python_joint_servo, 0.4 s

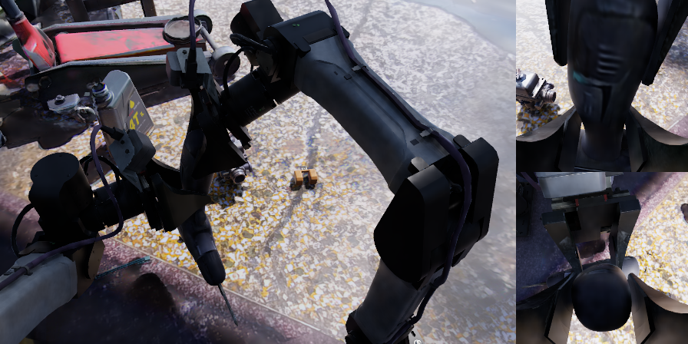R joints 13 92 97 -72 -60 -62, 287 -27 297, -1 89 -46, 100 -1 -3, 53. L joints -19 79 37 38 60 -3, 283 -23 228, 20 -98 -3, -98 -20 8, 45. Camera -123 7 750, 60 -20 -77, -31 -95 0
right.servo_j([0.230, 1.601, 1.693, -1.258, -1.050, -1.081])
right.gripper.move(0.053)
left.servo_j([-0.327, 1.374, 0.654, 0.670, 1.041, -0.044])
left.gripper.move(0.045)

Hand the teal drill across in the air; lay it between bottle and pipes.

right.servo_j([0.226, 1.603, 1.695, -1.259, -1.054, -1.083])
right.gripper.move(0.012)
left.servo_j([-0.329, 1.379, 0.663, 0.667, 1.035, -0.046])
left.gripper.move(0.000)
